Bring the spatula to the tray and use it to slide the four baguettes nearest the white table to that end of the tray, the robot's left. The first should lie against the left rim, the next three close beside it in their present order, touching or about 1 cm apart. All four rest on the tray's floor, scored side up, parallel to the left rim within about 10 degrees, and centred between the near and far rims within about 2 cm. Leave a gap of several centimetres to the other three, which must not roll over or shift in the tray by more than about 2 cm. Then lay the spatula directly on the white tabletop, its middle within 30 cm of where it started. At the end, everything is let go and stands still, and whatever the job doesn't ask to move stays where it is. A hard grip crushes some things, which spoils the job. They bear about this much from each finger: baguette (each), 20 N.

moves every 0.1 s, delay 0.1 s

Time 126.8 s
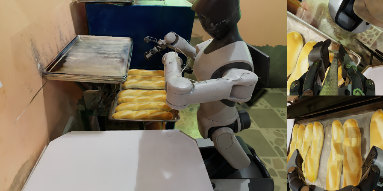C536 R499648577420552469492542590121e616655596 L559670495533592522558498418014e535611401

L502500500
L502500500
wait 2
L506492501
L510484502
L506474497
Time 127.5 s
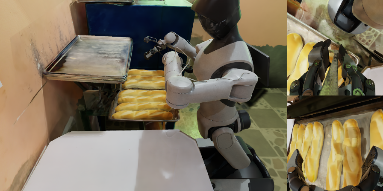C536 R499648577420552469492542590121e616655596 L561668495535591522558497418014e535609401

L500468491
L492466485500499503490
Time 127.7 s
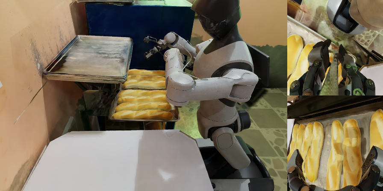C536 R499648577420552469492542590121e616655596 L563662494535591521557497418014e536605400

L489467481499497503490
L483479475497492505490
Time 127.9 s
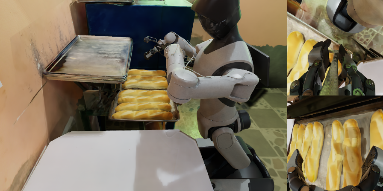C536 R499648577420552469492542590121e616655596 L561656490534592521559497419014e537599396

L478491470495489506490
L472501460492485507490
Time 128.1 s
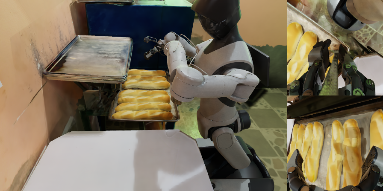C536 R499648577420552469492542590121e616655596 L558652485530593521564497423014e540595391

L466505454491481508490
L463506450490480509490e525481466
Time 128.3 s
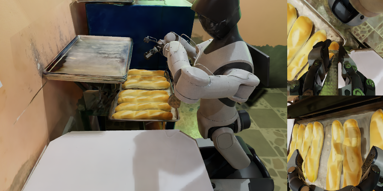C536 R499648577420552469492542590121e616655596 L551653477523596518573496432014e544592385

L461507448490480509490e526481470
L460509446489481508490
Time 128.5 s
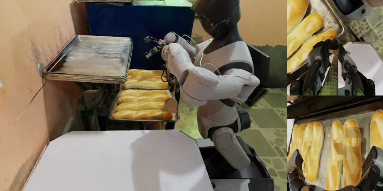C536 R499648577420552469492542590121e616655596 L541655464512598513585496447014e550588377

L461511445488482507490
L461513445488483507490
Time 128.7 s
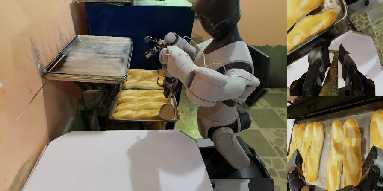C536 R499648577420552469492542590121e616655596 L535657455508599507589496456014e553587373

L461515444488483506490
L463519442487484505490e510496491
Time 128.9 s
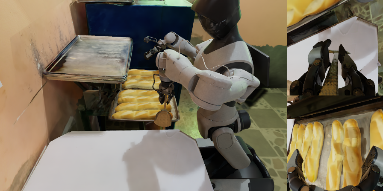C536 R499648577420552469492542590121e616655596 L526660443502600499594497467014e555588370

L465521440486486504490e507496495
L465521439486487504490
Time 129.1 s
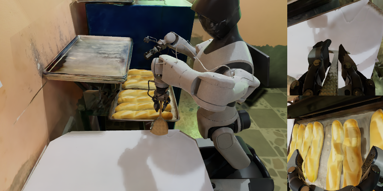C536 R499648577420552469492542590121e616655596 L519664431500599489597498478014e557588368

L466522441486487503490
L474529450487490502490
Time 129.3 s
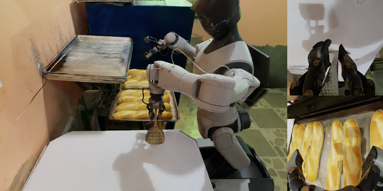C536 R499648577420552469492542590121e616655596 L511669418498598479599499487014e557589368

L479534459487494502490
L487540470488497501490e485505515
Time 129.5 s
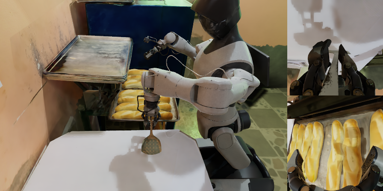C536 R499648577420552469492542590121e616655596 L505675408497595469600500493014e556591368

L491544476488498500490e482504519
L493538478489499500490
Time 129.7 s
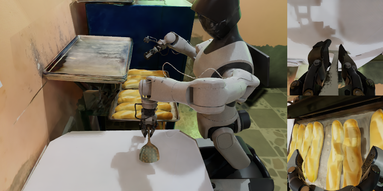C536 R499648577420552469492542590121e616655596 L503684403497592462600501495014e553593371

L495534483491500500490
L497526490494500500490
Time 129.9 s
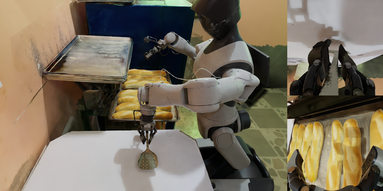C536 R499648577420552469492542590121e616655596 L501691398497589455600501495014e549595374

L499520494497500500490e490497516
L499514497e492490516
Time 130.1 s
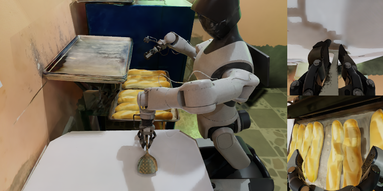C536 R499648577420552469492542590121e616655596 L501697397498588452600500495014e547597376

L498507495
L499504498
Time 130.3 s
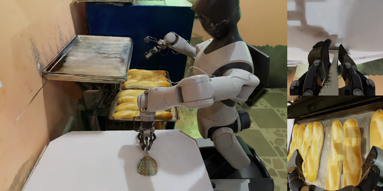C536 R499648577420552469492542590121e616655596 L501699396497587451600501495013e546595379

hold
hold
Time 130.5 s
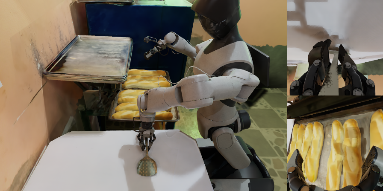C536 R499648577420552469492542590121e616655596 L500699396497587451600501495013e546595379

hold
L500501500500500500540
L500501500500500500540
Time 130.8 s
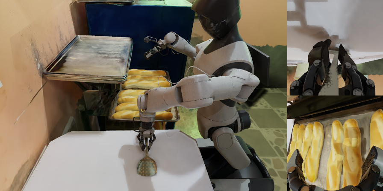C536 R499648577420552469492542590121e616655596 L501700396497587451600501495017e545595379

L500500499499500500538
L500499500499500500519
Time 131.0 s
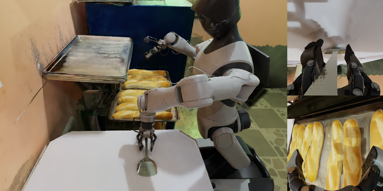C536 R499648577420552469492542590121e616655596 L501700396497587451600501495047e545595380

L500499500500500500507
hold
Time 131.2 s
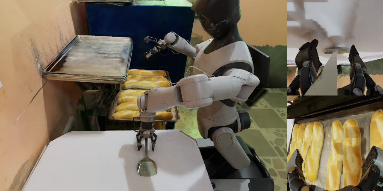C536 R499648577420552469492542590121e616655596 L501700396497587451600500495059e545595380

hold
hold
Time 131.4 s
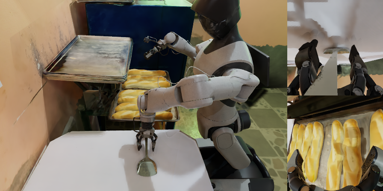C536 R499648577420552469492542590121e616655596 L501700396497587451600501495059e545595380

hold
L500491504
L500482507
L500468512
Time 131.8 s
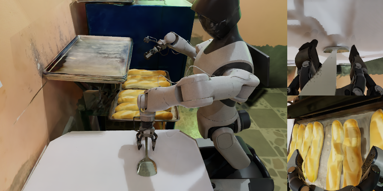C536 R499648577420552469492542590121e616655596 L501698397498587451600500496059e546594380

L500459515e505465514
L498458515e507461517
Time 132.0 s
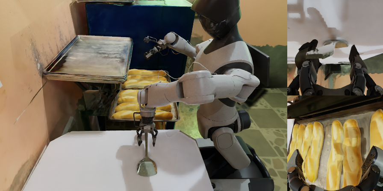C536 R499648577420552469492542590121e616655596 L502691399498587451600500496059e547589381

L498459508
L500469504
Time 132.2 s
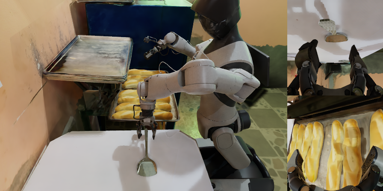C536 R499648577420552469492542590121e616655596 L501682402498587452600500496059e548582384

L499478504
L500489503e504485511
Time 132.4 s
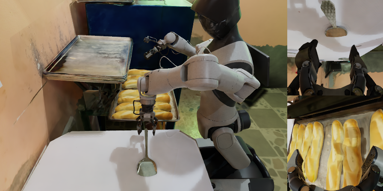C536 R499648577420552469492542590121e616655596 L501677403498587451600500496059e550578384

L500496502e502489510
L501499498
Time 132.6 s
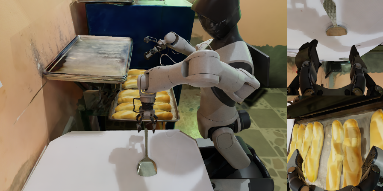C536 R499648577420552469492542590121e616655596 L501675404497587452600501495059e550576386

hold
hold
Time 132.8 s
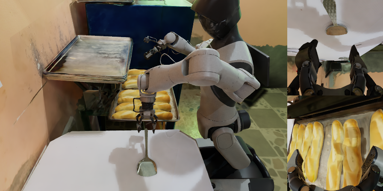C536 R499648577420552469492542590121e616655596 L501675404497587451600501495059e551575386

hold
hold
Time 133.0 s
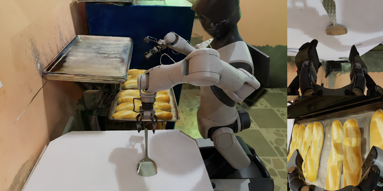C536 R499648577420552469492542590121e616655596 L501675403497587451600501495059e551575386

hold
hold
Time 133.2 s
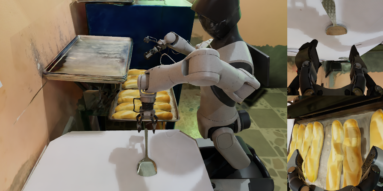C536 R499648577420552469492542590121e616655596 L501675403497587451600501495059e551575387

hold
hold
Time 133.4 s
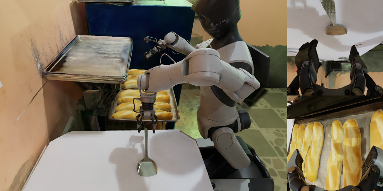C536 R499648577420552469492542590121e616655596 L501675403497587451600501495059e551575387

hold
hold
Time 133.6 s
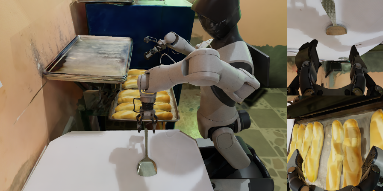C536 R499648577420552469492542590121e616655596 L501675403497587451600501495059e551575387

hold
hold
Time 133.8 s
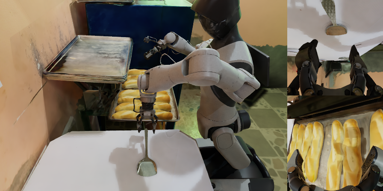C536 R499648577420552469492542590121e616655596 L501675403497587451600501495059e551575387

done
